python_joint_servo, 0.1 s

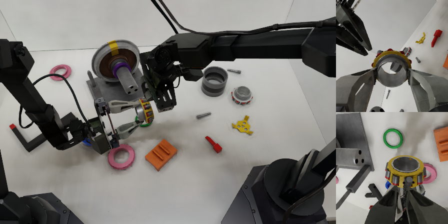R joints 44 2 27 2 42 119, 281 -4 205, 21 27 -94, -94 -20 -27, 5. L joints -12 38 52 64 -90 60, 276 32 141, 24 -97 -1, -48 -11 -87, 50. Camera -119 -3 715, 56 -8 -83, -15 -99 -1
right.servo_j([0.768, 0.027, 0.479, 0.039, 0.727, 2.075])
right.gripper.move(0.005)
left.servo_j([-0.202, 0.660, 0.914, 1.122, -1.569, 1.042])
left.gripper.move(0.050)

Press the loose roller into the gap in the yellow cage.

right.servo_j([0.802, 0.024, 0.548, -0.013, 0.632, 2.118])
right.gripper.move(0.004)
left.gripper.move(0.007)
